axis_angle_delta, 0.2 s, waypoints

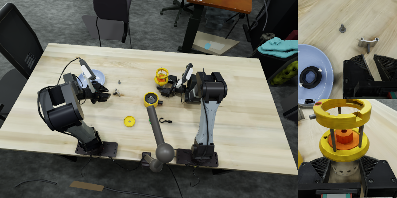R 421 -45 25, 34 93 -17, 94 -34 0, 56. L 305 249 62, 52 -61 -60, -76 -65 -1, 22. Camera -170 -8 846, 50 3 -87, 9 -100 2

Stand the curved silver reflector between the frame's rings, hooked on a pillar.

right position: 0.0 0.0 -0.1; rotation: -0.63 0.73 -0.27 0.3; gripper: 1.5
left position: -0.2 -0.5 0.2; rotation: -0.86 -0.34 -0.37 1.7; gripper: 2.2
